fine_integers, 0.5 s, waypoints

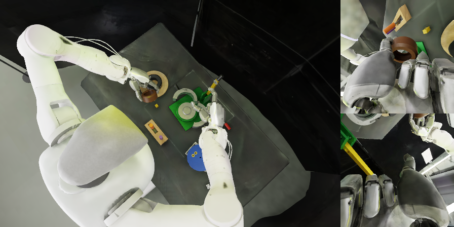R 511 -29 251, 11 89 -45, -99 6 -12, 90, tips -63 -45 200, -63 -151 198, -27 -77 97, -7 -79 92, 11 -87 82. L 341 192 150, -27 -62 -74, 96 -14 -23, 81, tips -60 49 197, -62 147 197, -27 78 99, -5 79 94, 13 85 84. Camera 222 -158 1119, 14 19 -97, 75 -66 -2
51137,-2930,25121,-15181,15052,8031,8988,-6333,-4477,19992,-6288,-15133,19829,-2721,-7694,9657,-744,-7932,9159,1121,-8659,8153,34086,19203,15000,19578,18456,-9523,8132,-5952,4889,19704,-6200,14694,19695,-2659,7805,9857,-545,7949,9358,1252,8542,8409

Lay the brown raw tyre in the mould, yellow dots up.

51193,-2409,25542,-15021,14724,8006,9496,-6377,-4356,19964,-6358,-15275,19790,-2722,-7694,9656,-744,-7932,9159,1121,-8659,8153,41350,10818,19772,13473,17813,-15308,3850,-5973,4840,19695,-6201,14695,19695,-2659,7805,9856,-543,7946,9361,1252,8543,8409
